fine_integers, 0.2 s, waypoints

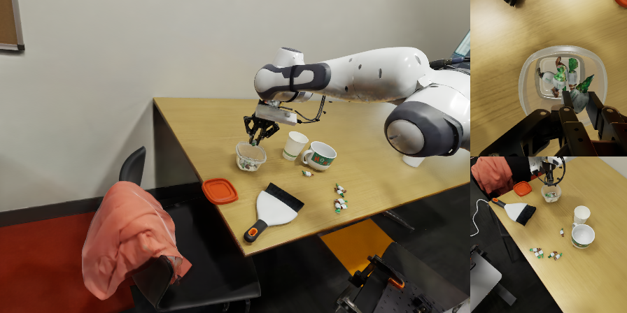R 742 -166 130, 1 0 -100, 69 73 0, 22. Camera 295 649 666, 43 -70 -56, -70 -66 28
74166,-16620,12953,11606,29136,48,2206

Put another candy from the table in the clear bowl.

75532,-16941,7813,11271,29404,2,4
